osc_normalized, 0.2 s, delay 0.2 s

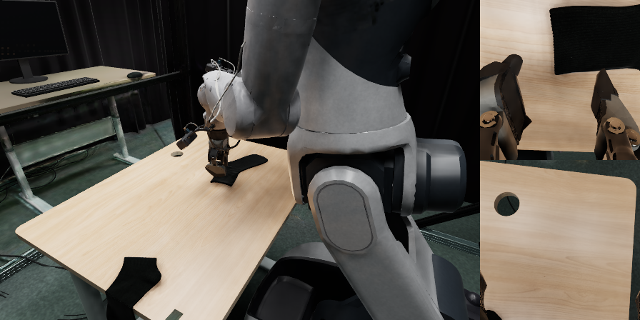R 459 -249 187, 80 10 -60, 13 -99 2, 121. L 292 -25 62, 1 -4 -100, 20 -98 5, 49. Camera -130 619 503, 42 -77 -47, -88 -48 1

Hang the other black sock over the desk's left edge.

[0.000, 0.000, 0.000, 0.000, 0.000, 0.000, -1.00, 0.004, -0.006, -0.075, -0.002, -0.003, -0.001, 0.16]
